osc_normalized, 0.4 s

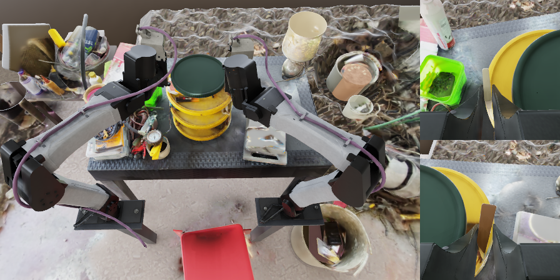R 358 -112 293, 96 3 -28, 4 -100 4, 16. L 383 112 295, 94 -17 -29, -18 -98 -1, 9. Camera -186 -21 847, 48 -2 -87, -2 -100 1

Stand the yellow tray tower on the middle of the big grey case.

[0.003, -0.008, 0.009, 0.004, -0.005, 0.001, 1.00, -0.001, -0.006, 0.006, -0.004, -0.008, -0.002, 1.00]
